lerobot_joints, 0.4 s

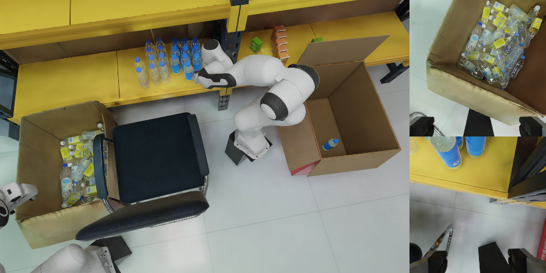R joints -6 -30 10 -165 4 135 61, 331 -528 611, -1 -4 -100, -28 -96 4, 57. L joints 0 -39 -1 -159 0 119 45, 325 534 689, -2 1 -100, -1 -100 -1, 78. Camera -223 -28 1734, 26 -22 -94, -63 -77 0
{"right_j1.pos": -6.5, "right_j2.pos": -29.9, "right_j3.pos": 9.8, "right_j4.pos": -164.9, "right_j5.pos": 3.7, "right_j6.pos": 134.6, "right_j7.pos": 60.7, "right_grip.pos": 74, "left_j1.pos": 0.4, "left_j2.pos": -38.8, "left_j3.pos": -0.9, "left_j4.pos": -158.6, "left_j5.pos": 0.2, "left_j6.pos": 118.9, "left_j7.pos": 45.3, "left_grip.pos": 100}

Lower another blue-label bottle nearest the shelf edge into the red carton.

{"right_j1.pos": -6.1, "right_j2.pos": -13.1, "right_j3.pos": 11.2, "right_j4.pos": -152.6, "right_j5.pos": 3.8, "right_j6.pos": 140.0, "right_j7.pos": 59.0, "right_grip.pos": 76, "left_j1.pos": 0.4, "left_j2.pos": -38.8, "left_j3.pos": -0.9, "left_j4.pos": -158.6, "left_j5.pos": 0.2, "left_j6.pos": 118.9, "left_j7.pos": 45.3, "left_grip.pos": 100}
